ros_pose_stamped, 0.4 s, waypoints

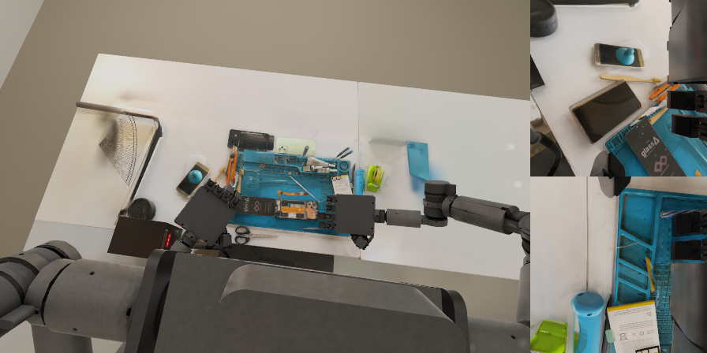R 245 -220 37, 7 -31 -95, -70 -70 17, 71, tips -106 -35 153, -139 -108 148, -121 -131 149, -52 -80 42, -35 -101 40. L 209 220 151, 7 26 -96, 96 23 13, 76, tips -107 43 150, -142 125 146, -117 143 148, -47 84 40, -29 104 40. Camera 87 50 1035, 29 4 -96, 14 -99 0
right_pose: {position: {x: 0.2452, y: -0.2199, z: 0.0368}, orientation: {x: 0.916, y: -0.367, z: 0.093, w: 0.132}}
right_gripper: {position: 0.0713}
right_thumb: {thumb_x: -0.1057, thumb_y: -0.0351, thumb_z: 0.1529}
right_index: {index_x: -0.1393, index_y: -0.1076, index_z: 0.1481}
right_middle: {middle_x: -0.1208, middle_y: -0.1312, middle_z: 0.1486}
right_ring: {ring_x: -0.0515, ring_y: -0.0801, ring_z: 0.0417}
right_little: {little_x: -0.0350, little_y: -0.1014, little_z: 0.0405}
left_pose: {position: {x: 0.2087, y: 0.2202, z: 0.1506}, orientation: {x: -0.607, y: -0.783, z: -0.125, w: 0.055}}
left_gripper: {position: 0.0762}
left_thumb: {thumb_x: -0.1070, thumb_y: 0.0433, thumb_z: 0.1497}
left_index: {index_x: -0.1419, index_y: 0.1252, index_z: 0.1461}
left_middle: {middle_x: -0.1169, middle_y: 0.1427, middle_z: 0.1480}
left_ring: {ring_x: -0.0470, ring_y: 0.0838, ring_z: 0.0396}
left_little: {little_x: -0.0289, little_y: 0.1038, little_z: 0.0398}

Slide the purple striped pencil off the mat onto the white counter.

right_pose: {position: {x: 0.2377, y: -0.2198, z: 0.0367}, orientation: {x: 0.917, y: -0.367, z: 0.090, w: 0.131}}
right_gripper: {position: 0.0698}
right_thumb: {thumb_x: -0.1058, thumb_y: -0.0351, thumb_z: 0.1529}
right_index: {index_x: -0.1395, index_y: -0.1079, index_z: 0.1485}
right_middle: {middle_x: -0.1203, middle_y: -0.1307, middle_z: 0.1481}
right_ring: {ring_x: -0.0518, ring_y: -0.0803, ring_z: 0.0410}
right_little: {little_x: -0.0352, little_y: -0.1015, little_z: 0.0400}
left_pose: {position: {x: 0.2087, y: 0.2202, z: 0.1506}, orientation: {x: -0.609, y: -0.781, z: -0.124, w: 0.054}}
left_gripper: {position: 0.0748}
left_thumb: {thumb_x: -0.1069, thumb_y: 0.0434, thumb_z: 0.1496}
left_index: {index_x: -0.1422, index_y: 0.1254, index_z: 0.1459}
left_ring: {ring_x: -0.0473, ring_y: 0.0840, ring_z: 0.0387}
left_little: {little_x: -0.0291, little_y: 0.1040, little_z: 0.0392}
